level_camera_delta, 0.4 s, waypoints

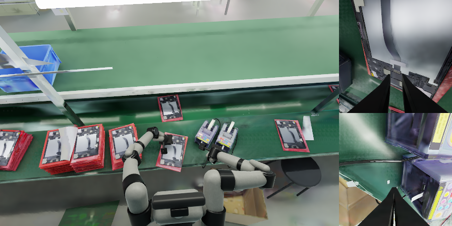R 306 1201 486, 25 87 43, 40 -50 77, 0. L -7 1246 574, 47 88 7, -88 45 14, 17. Camera 1303, -1 83 56, 100 2 0

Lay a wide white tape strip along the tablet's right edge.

R407497505497487503500 L457466463473451506502
